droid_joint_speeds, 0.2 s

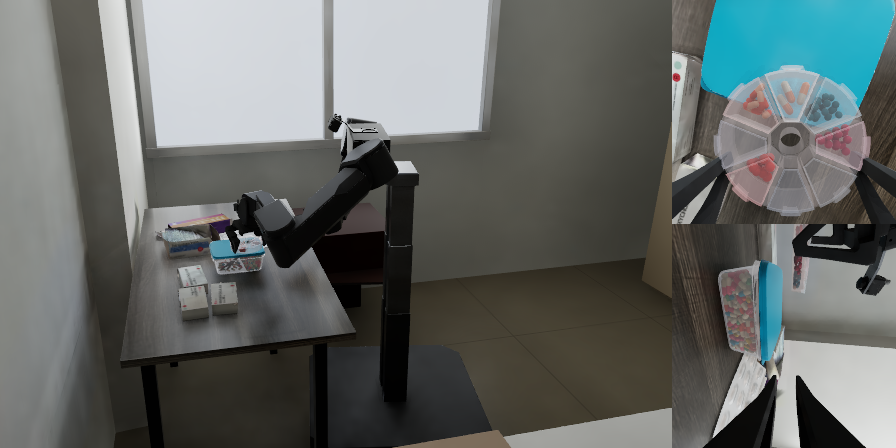R joints -10 36 77 -129 69 10 67, 378 -59 103, 97 24 -8, 7 6 100, 16. L joints 61 -42 -78 118 68 15 -74, 483 100 109, 16 -28 -95, -85 -53 1, 98. Torso joints 100. Base. Camera 291 1880 829, -4 -94 -34, -100 4 0

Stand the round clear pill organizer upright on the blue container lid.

[0.00, 0.00, 0.00, 0.00, 0.00, 0.00, 0.00, 0.83, 0.15, 0.25, -0.15, -0.20, 0.00, 0.22, 0.01, 0.08, 0.000, 0.000, 0.000, 0.00]
